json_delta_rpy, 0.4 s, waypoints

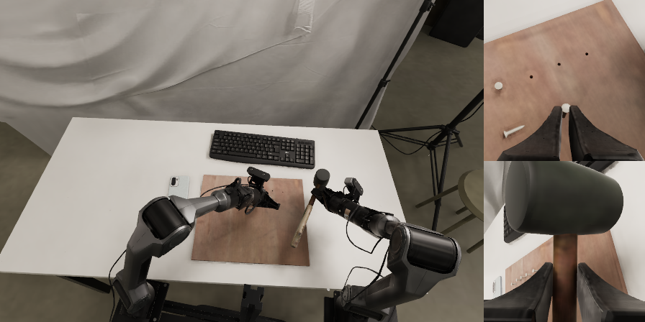R 336 -231 116, 67 52 -53, -15 -61 -78, 19. L 337 -53 70, 41 -40 -82, -49 -85 17, 6. Camera -104 15 946, 56 2 -83, 5 -100 1

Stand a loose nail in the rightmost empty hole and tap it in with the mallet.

{"right": {"position": {"x": -1.1, "y": 12.0, "z": 3.8}, "rotation": {"roll": 11.0, "pitch": 1.2, "yaw": 0.8}, "grip": 0.00}, "left": {"position": {"x": 44.2, "y": -46.3, "z": 4.3}, "rotation": {"roll": -2.0, "pitch": -14.4, "yaw": -8.2}, "grip": 0.00}}
